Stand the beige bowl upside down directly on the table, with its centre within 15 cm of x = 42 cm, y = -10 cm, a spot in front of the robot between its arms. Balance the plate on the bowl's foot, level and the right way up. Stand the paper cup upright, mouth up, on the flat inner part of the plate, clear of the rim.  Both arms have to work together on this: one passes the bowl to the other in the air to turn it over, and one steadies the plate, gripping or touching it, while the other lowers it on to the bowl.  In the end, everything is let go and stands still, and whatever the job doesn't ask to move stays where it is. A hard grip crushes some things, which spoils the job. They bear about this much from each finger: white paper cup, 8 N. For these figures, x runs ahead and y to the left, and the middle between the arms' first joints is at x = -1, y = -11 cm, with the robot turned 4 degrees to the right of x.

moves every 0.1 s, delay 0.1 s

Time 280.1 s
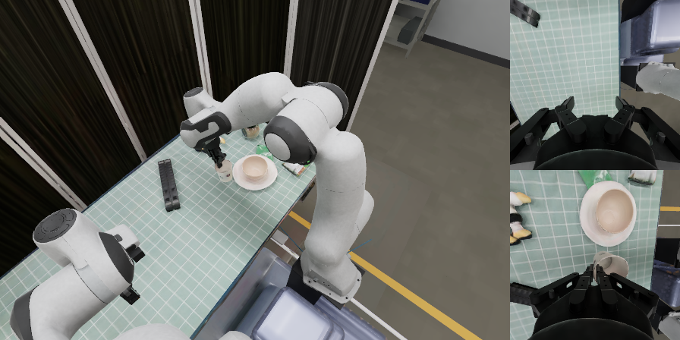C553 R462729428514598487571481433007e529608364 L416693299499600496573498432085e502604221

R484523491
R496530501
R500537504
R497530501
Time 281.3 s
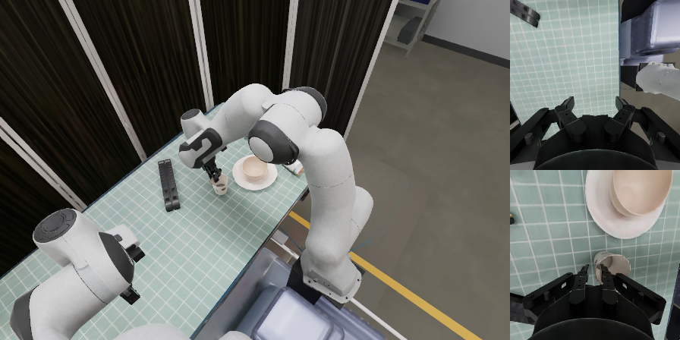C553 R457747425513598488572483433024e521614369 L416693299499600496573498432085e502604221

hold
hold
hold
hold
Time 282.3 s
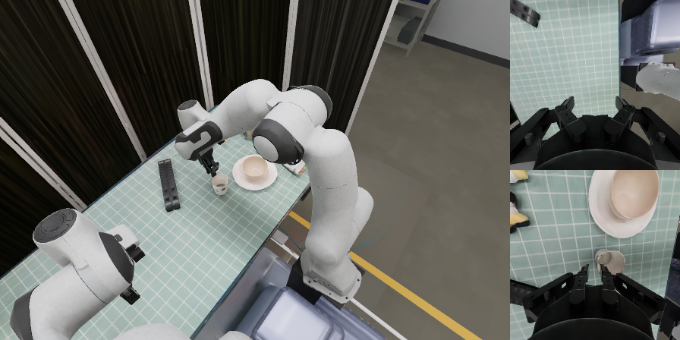C553 R454732426512599488572483433024e523612368 L416693299499600496573498432085e502604221

R502513499
R500508501
R499496501
R501496500
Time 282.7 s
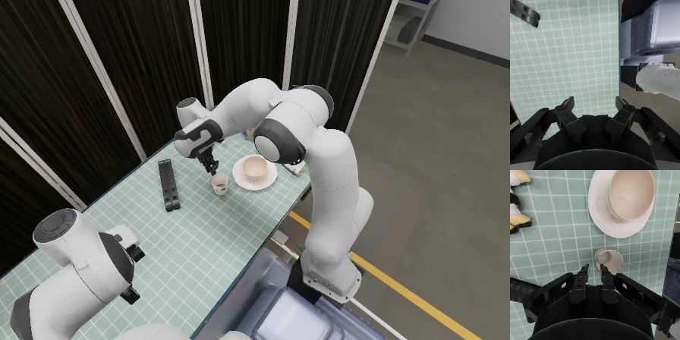C553 R455735426512598488572483433024e524611367 L416693299499600496573498432085e502604221

R501502500
R500503500
hold
hold
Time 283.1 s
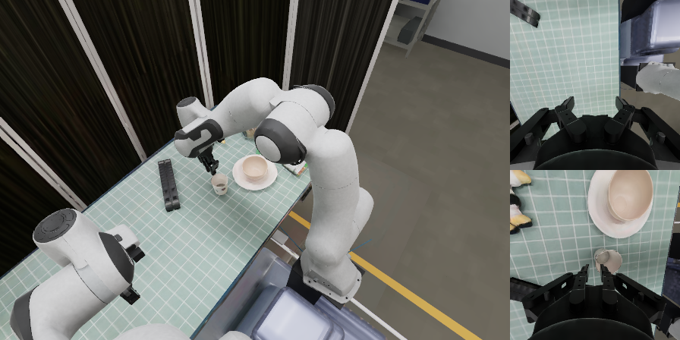C553 R455736426512598488572482433024e524611367 L416693299499600496573498432085e502604221

hold
R512498509501500500506
R524496518500500500506
R530495522
R528497520
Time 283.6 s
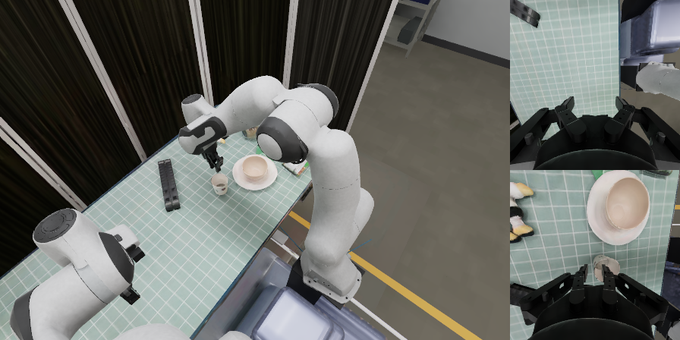C553 R463735433512598488572483433030e527610367 L416693299499600496573498432085e502604221

R525499517
R526500517
R528500520500500499500
R527501520
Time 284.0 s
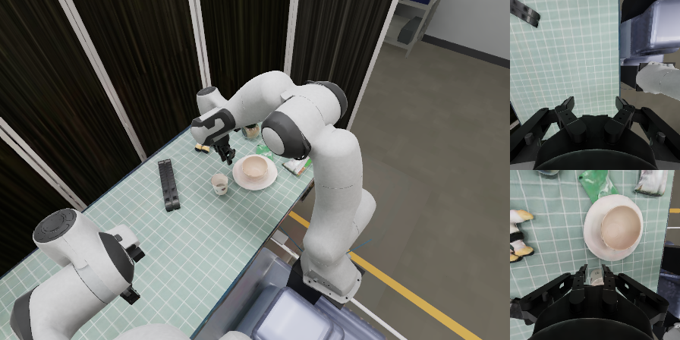C553 R474734441513598488572482432030e530609369 L416693299499600496573498432085e502604221

R524501517
R515501511
R512501508
R510501507
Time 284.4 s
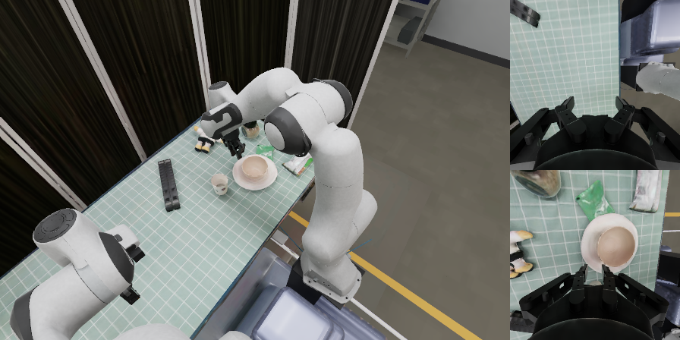C553 R481734446513598488572482433030e532609371 L416693299499600496573498432085e502604221

R513501510
R511501509
R507501506
R505501504
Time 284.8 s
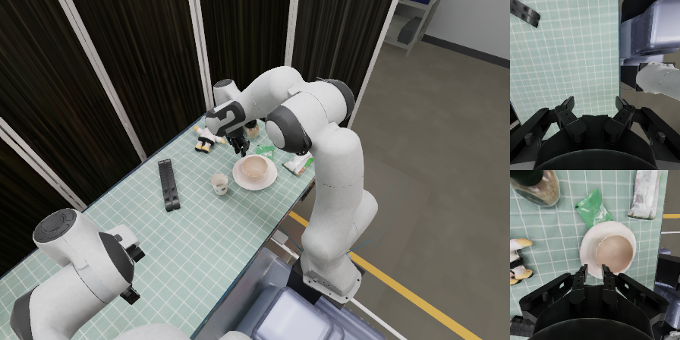C553 R485734449513598488572482433030e533610372 L416693299499600496573498432085e502604221

R506501505499500499500
R507501506
R506501505
R505501504
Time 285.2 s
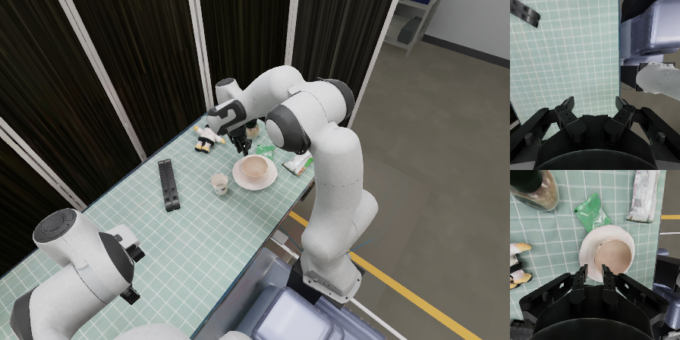C553 R488735451514598487571481433030e533610372 L416693299499600496573498432085e502604221

R503500502
R501500500
hold
hold
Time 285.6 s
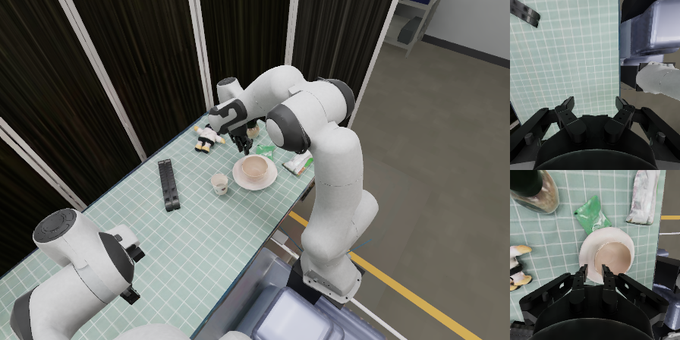C553 R489735452514598487571481433030e532611373 L416693299499600496573498432085e502604221

R502515498
R505529495
R506539494
R505537495
R502521498
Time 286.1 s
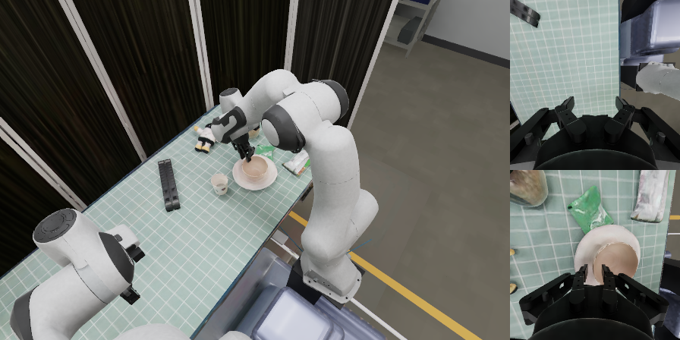C553 R491746450515598487571480433030e531613376 L416693299499600496573498432085e502604221

R500510499
R499502500499500502470
R499500500499500501470
R500500500500500501474
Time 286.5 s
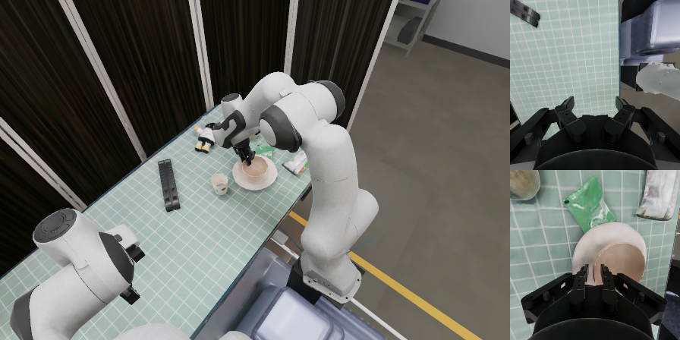C553 R491750449514598486572481433017e529614377 L416693299499600496573498432085e502604221

R500500500500500500484
R500500499500500500493
hold
hold
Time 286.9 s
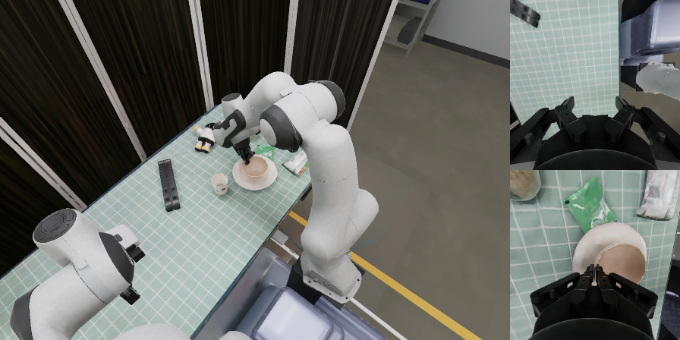C553 R491750449514598486572481433005e530614377 L416693299499600496573498432085e501604222

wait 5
R500490500 L502503508500495493485
R500480500 L505505517500491486485
R500475501 L503506522499491484488
R501479501 L501503519499492488500
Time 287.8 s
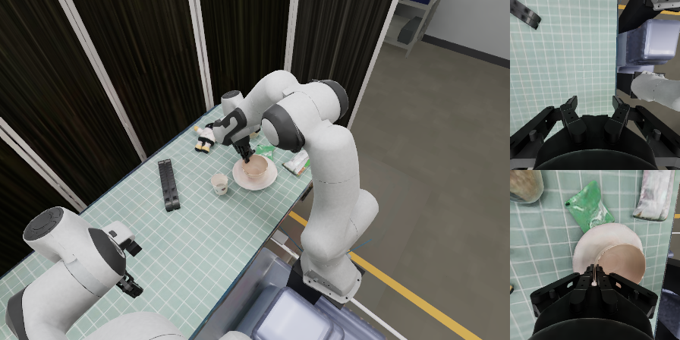C553 R491744449513598486572481433005e531612375 L418695304515599497578486440070e495601226

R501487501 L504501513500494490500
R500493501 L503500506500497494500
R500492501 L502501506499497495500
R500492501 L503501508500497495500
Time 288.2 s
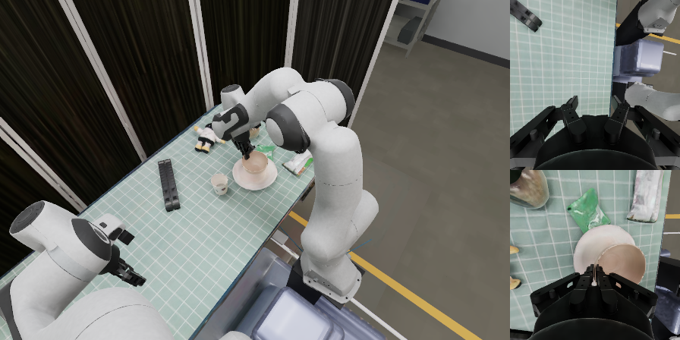C553 R491740449514598486572481433001e533610373 L419696308525597498581478445070e488598233

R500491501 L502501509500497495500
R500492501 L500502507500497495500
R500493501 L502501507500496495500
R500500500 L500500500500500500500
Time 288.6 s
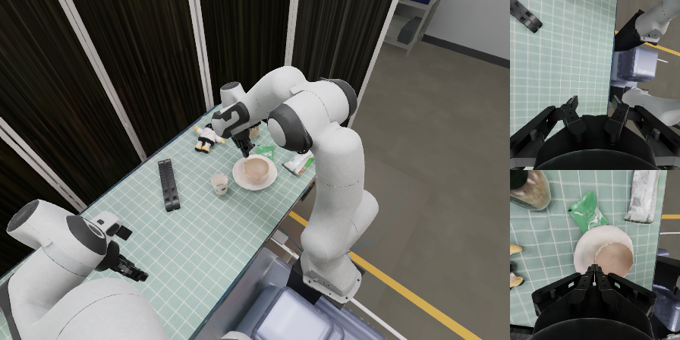C553 R491737449514598486572481433001e534609372 L420697311532595499582472449070e485598235

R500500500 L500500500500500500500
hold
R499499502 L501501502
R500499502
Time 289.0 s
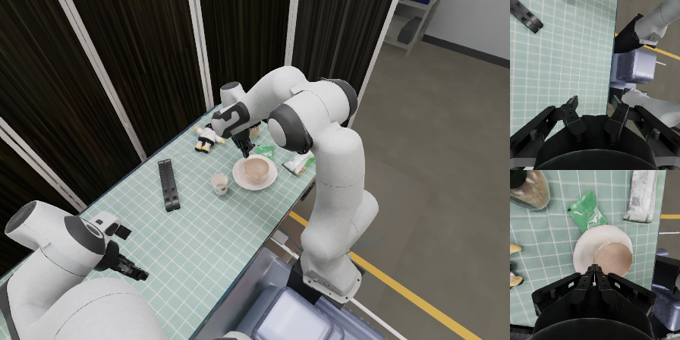C553 R491737448514598486572480433001e534609372 L420697310532595500582473449070e484598235

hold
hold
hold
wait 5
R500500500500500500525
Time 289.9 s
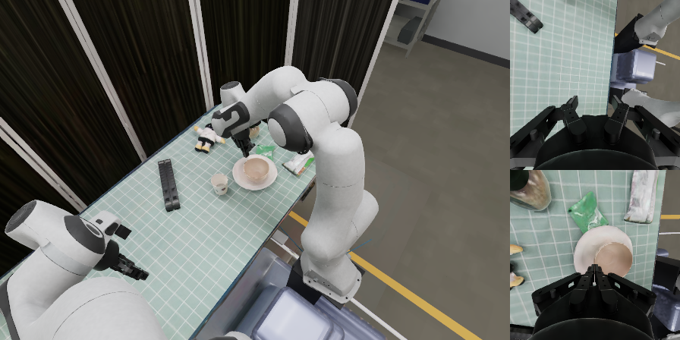C553 R491737449514598486572481433001e534609372 L420697311532595500582473449070e484598235

R500500500500500500525
R500500500500500500522
R500500500500500500513
hold
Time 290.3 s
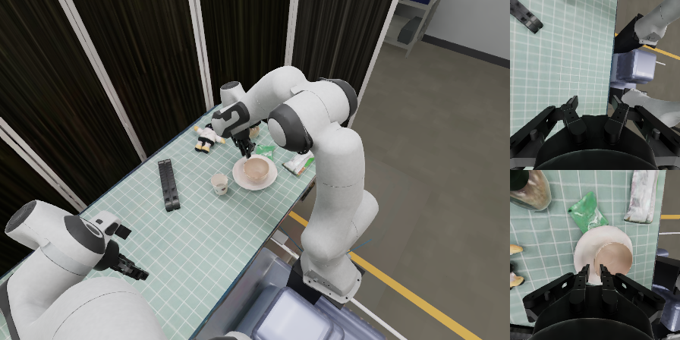C553 R491737449514598486572481433027e534609372 L420697311532595500582473449070e484598235

hold
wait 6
R501512499
R502524497
R503532496
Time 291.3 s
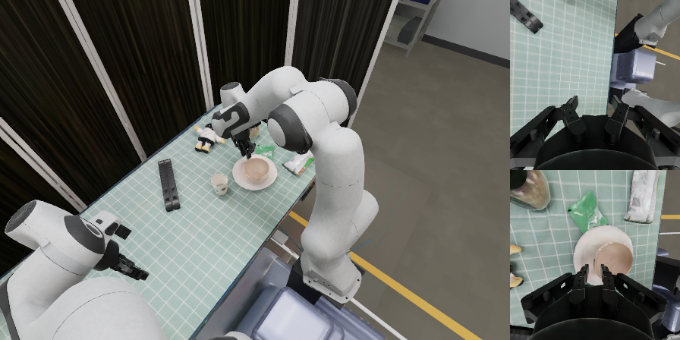C553 R492741448514598486572480433026e533610373 L420697311532595500582472449070e484598235

R503530496
R501516498
R500509499
R499502499500500501474
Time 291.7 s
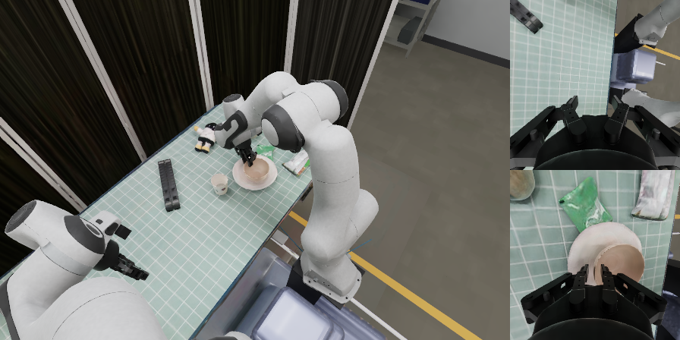C553 R493750447514598487572480433026e531613376 L420697311532595500582472449070e484598235

R499501499500500501474
R500501499500500501478
R500500499500500501487
hold
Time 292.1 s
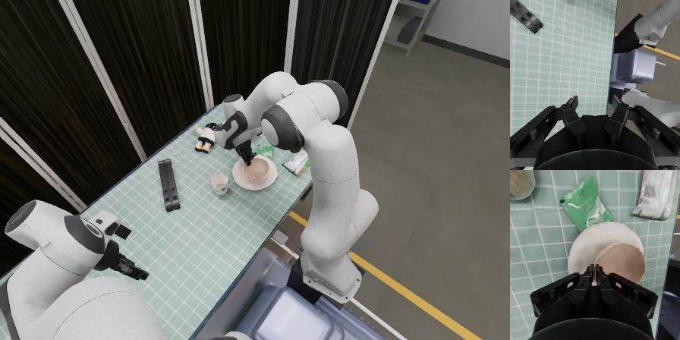C553 R493750447514598487572481433004e531613376 L420697311532595500582472449070e484598235

hold
hold
hold
hold
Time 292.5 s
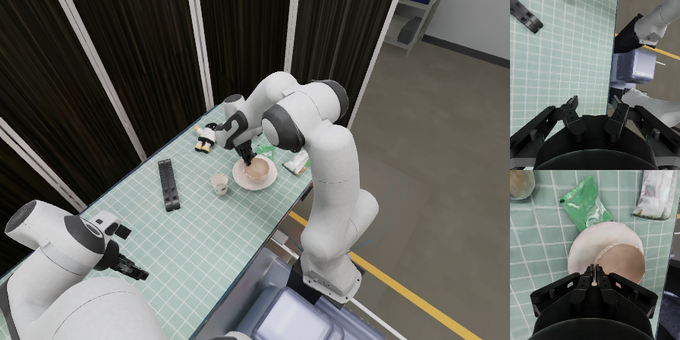C553 R493750447513598487572481433004e531612376 L420697311532595500582472449070e484598235

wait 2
R500491500
R500481500
R500472500
R501472500
R502476501
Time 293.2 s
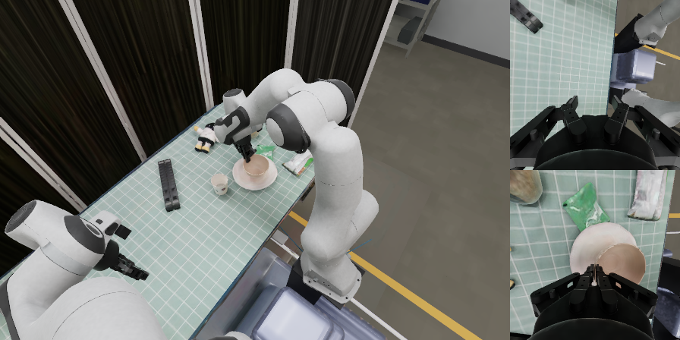C553 R492742447513598487572482433004e534610373 L420697311532595500582472449070e484598235

R502477501
R501485502
R501495501
R501503501
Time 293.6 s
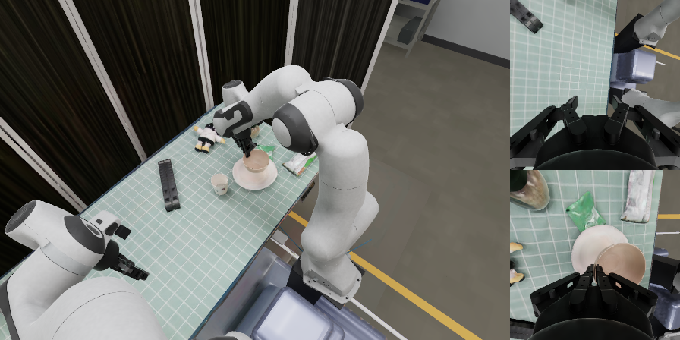C553 R492735447513598487572482433004e536607369 L420697311532595500582472449070e484598235

R501502502
R500498502
R501498502
hold
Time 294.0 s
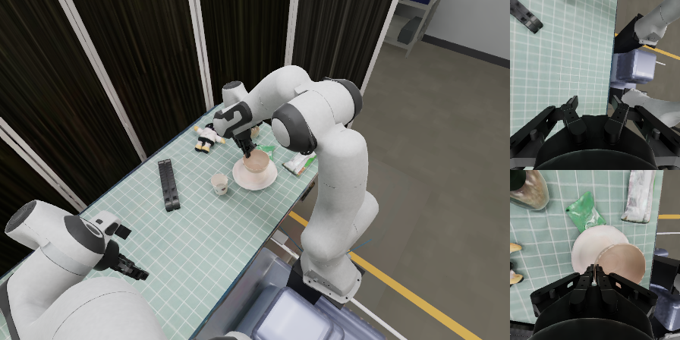C553 R492735447513598487572482433004e536607370 L420697311532595500582472449070e484598236

hold
hold
R493492492495501505496 L502502508500496494500
R486483484490501511496 L504505516500491487500
R482477480488500515496 L503507521499490484500
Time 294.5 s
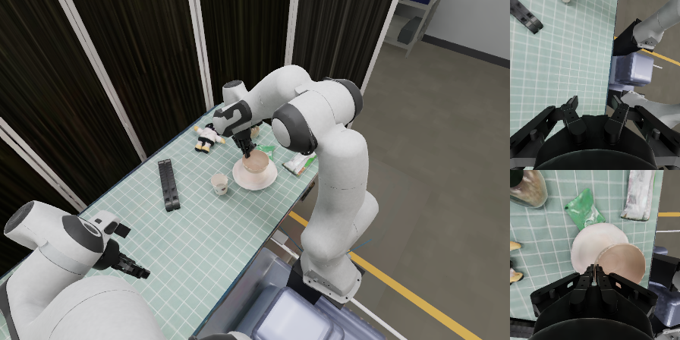C553 R491734445509598482572481433004e537607369 L421697312537593501582468453070e482597237

R484478481489500515496 L503506520499491485500
R484482480489500515496 L505503520500491485500
R483482480489500515496 L505503519500490485500
R483482480489500514496 L503505519500490485500
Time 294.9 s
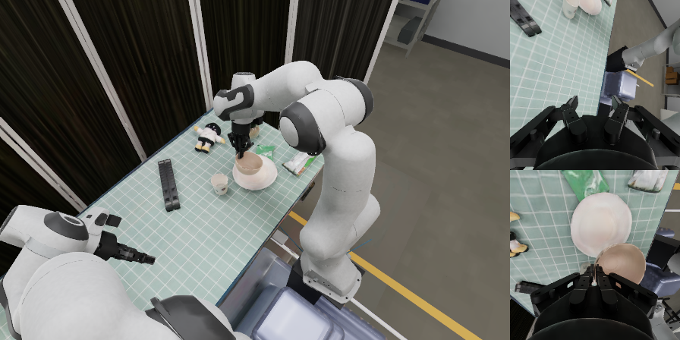C553 R484725437488593466576486436004e541605367 L423700321557582507578448466070e470597247

R482483479489500514496 L504505520500491486500
R479487478489500515496 L504504519500490486500
R479489476489500515496 L503504519500490485500
R478492474489501514496 L503505519500490485500
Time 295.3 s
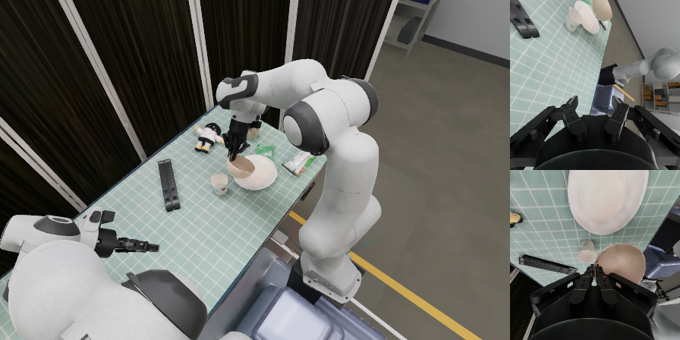C553 R476718427470582452578492438004e542604366 L425702329572568516570432477070e461599255

R477493473490501514496 L503505519500490485500
R476494473490500515496 L504504520500490485500
R477494473489500515496 L503503519500490485500
R487498486494501509496 L501502511500495492500
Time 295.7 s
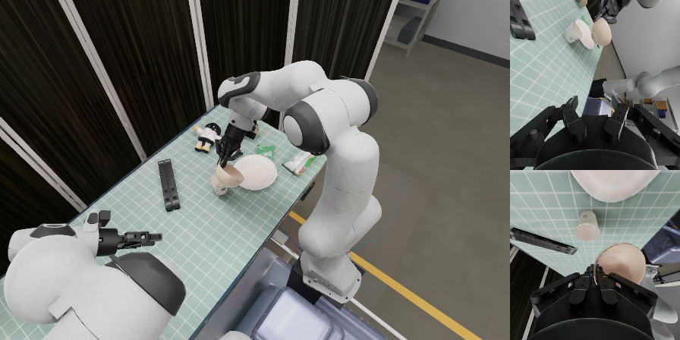C553 R465714414454564438579499439004e542604367 L427704338583548529553416488070e452603263

R487498486494501509496 L501502511500495492500
R481494479492501512496 L503501515500492488500
R485496482493500509496 L502504512500494491500
R486499486494501508496 L501507511500494491500
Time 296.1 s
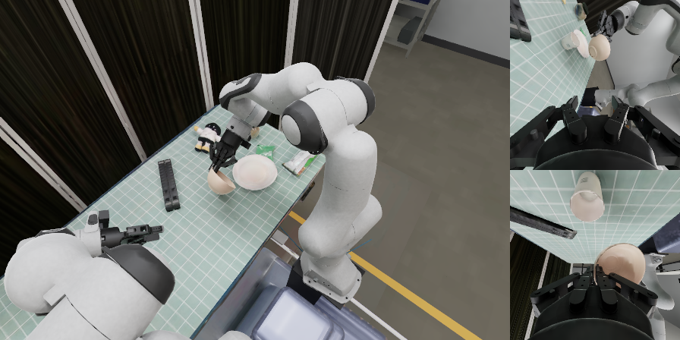C553 R459713406446551433579503438004e541605368 L428707343586537536542409493070e447606267

R481494481491501512496 L502500516500492489500
R485496483493500509496 L502501512501494491500
R486501485494500508496 L502507511500494491500
R481493482492501512496 L502501516500491488500
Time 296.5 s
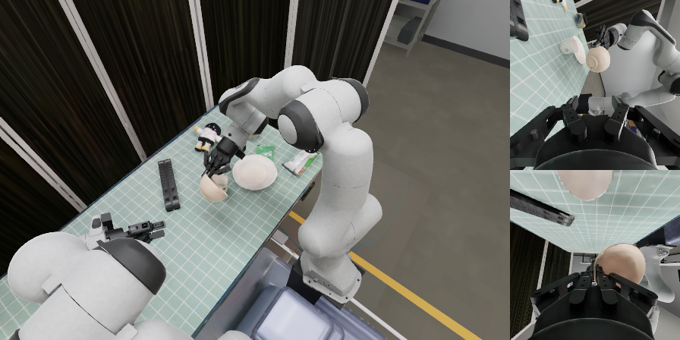C553 R454712400441538429578506438004e539607371 L429707348586526543531405496070e443608270

R486495484493501509496 L502501511500494491500
R488501487495501507496 L503506509500495493500
R487494488495501509496 L501500512500494492500
R485494483493501510496 L501501512500493491500
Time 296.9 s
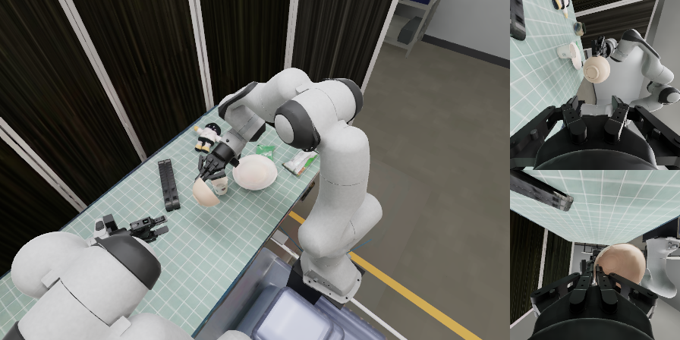C553 R447708392436520426577511437004e537609373 L429708354584513552516401499070e440611273

R492502491496501505496 L502504506500496495500
R494499495497501504496 L500501505500497496500
R493496495497500504496 L500499505501497496500
R492498492497500505496 L501501505501497495500
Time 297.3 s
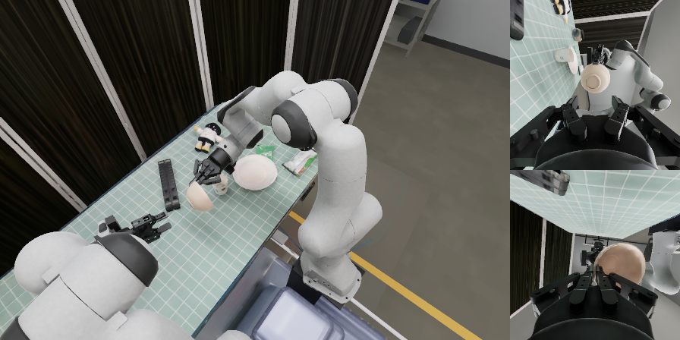C553 R444708388435512425576512436004e535610375 L430709357582507556509400500070e438613274

R493501494497501504496 L501502504500497496500
R494499496497501503496 L500500504500497497500
R495498496498501503496 L500500504500497497500
R494499495498501503496 L501501503500498497500
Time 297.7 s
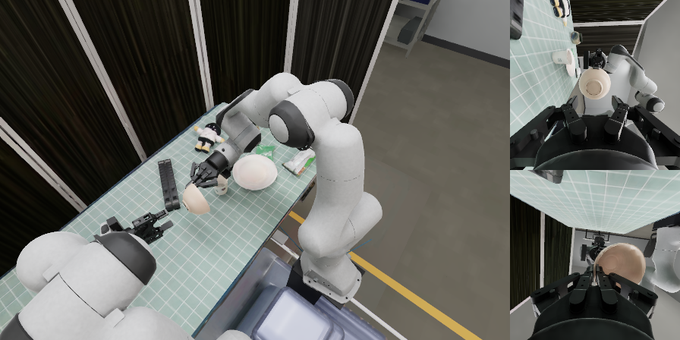C553 R441708386435506425575513436004e534612376 L430709359580503559503400500070e436614275

R495499495498501503496 L501502503500498497500
R497500497
hold
hold
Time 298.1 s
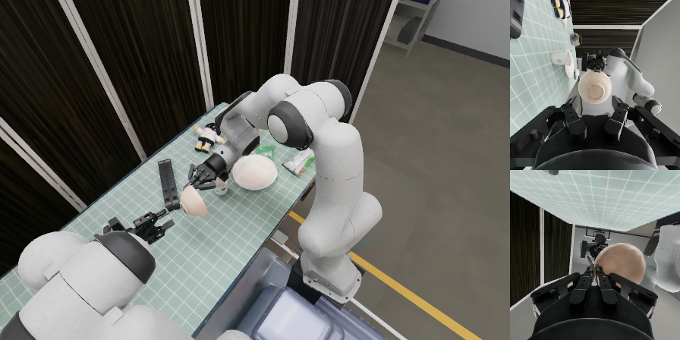C553 R440708384434503425575514435004e534612377 L430710360580501561501400501070e436615276

hold
hold
hold
hold
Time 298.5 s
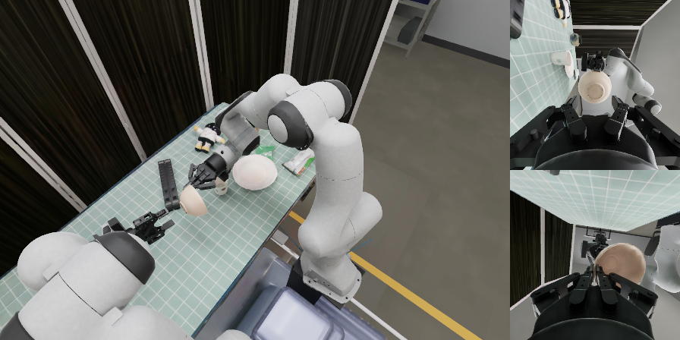C553 R440708384434503425575514435004e534612377 L430710360579501561501400500070e436615276

hold
L509500506
L516500511
L516500512
L511500509
L507500506
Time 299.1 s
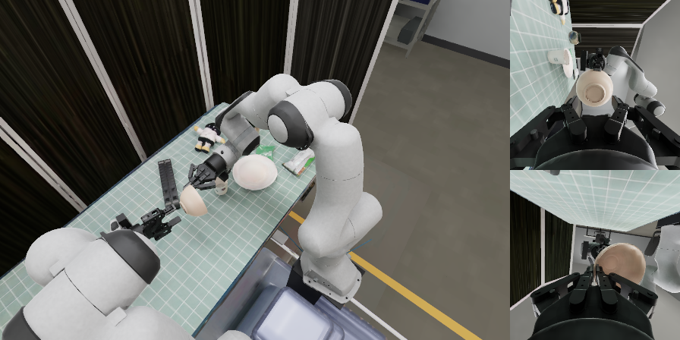C553 R440708384434503425574514435004e534612377 L436710363580501561501400500070e438614276

L508500506
L508500506501499500500
L506500505
L505500504
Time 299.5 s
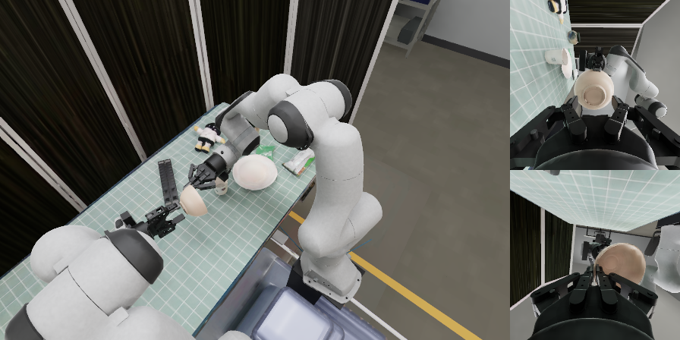C553 R440708384434503425574514435004e534612377 L439709365579500561500400499070e439613277

L505500505
L506500506
L504501504499500501460
L501500502499499500460
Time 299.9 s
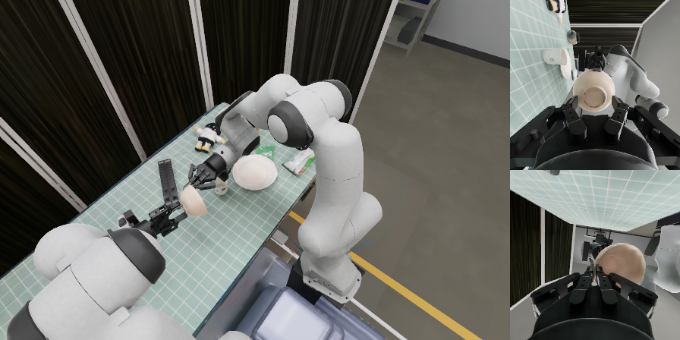C553 R440708384434503425574514435004e534612377 L441710367579501561501400500067e440613277

L499499501500499500460
L500499501501500500460
L501499502501500500460
R499500498 L501499502500501500460
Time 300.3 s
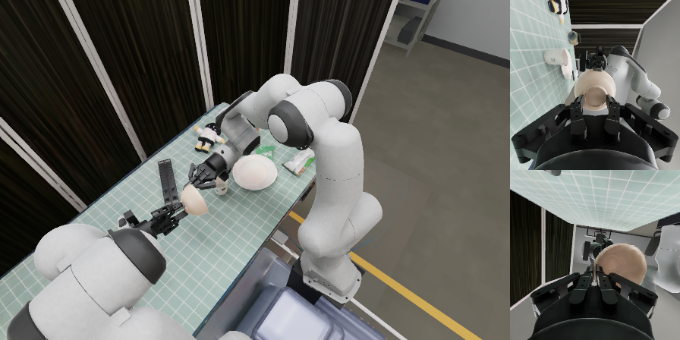C553 R440708385434503425574514434004e534612377 L441710367579501562501400500046e440613277

R499500498 L501499502500500500460
L501499502500500499460
L501499502
L501499502
L501499502
L501499502
L501499502
L501499502
L501499502
L501499502
L501499502
L501499502
L501499502
L501499502
R499500498500499500517 L501499502
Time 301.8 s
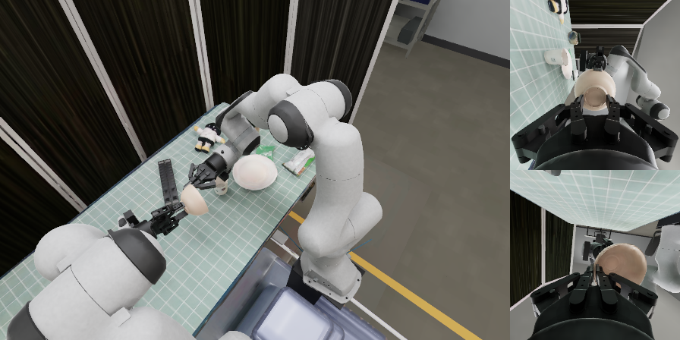C553 R440708385434503425574514434004e534612377 L441710367579501562501400500046e440613277

R499500498500499500517 L501499502
R499500498500499500515 L501499502
R501501502500500500506
R502500503 L498501499
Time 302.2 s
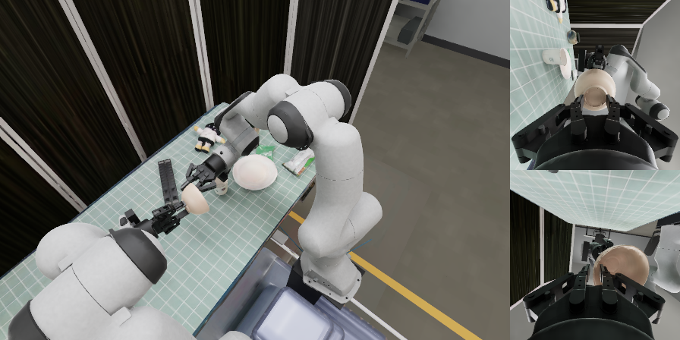C553 R440708384434503425575514435022e533612377 L441709367579500562501400500046e440613277

hold
hold
hold
hold
